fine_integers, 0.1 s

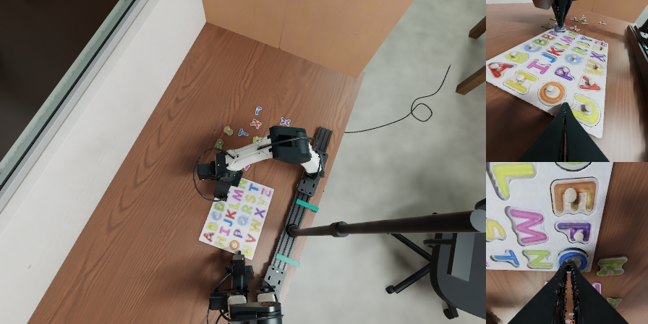R 308 -91 31, -2 0 -100, 100 7 -2, 8. L 155 165 19, 34 -81 -47, -89 -44 13, 0. Camera 166 119 1115, 11 -27 -96, -92 -39 0
30818,-9131,3138,-21311,-22880,302,771,15474,16500,1891,19671,-11116,10649,0

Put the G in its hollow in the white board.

30576,-9258,2359,-21350,-22718,621,0,14808,17351,116,20625,-11634,9486,0
